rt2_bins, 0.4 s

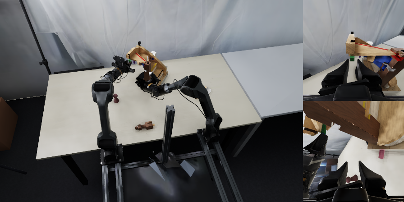R 417 67 117, 78 45 -42, -14 -54 -83, 30. L 542 116 202, 78 -58 -23, -60 -80 1, 20. Camera -560 166 1146, 62 -12 -78, -18 -98 0

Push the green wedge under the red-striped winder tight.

0 128 128 128 128 128 128 176 128 128 128 128 128 127 213
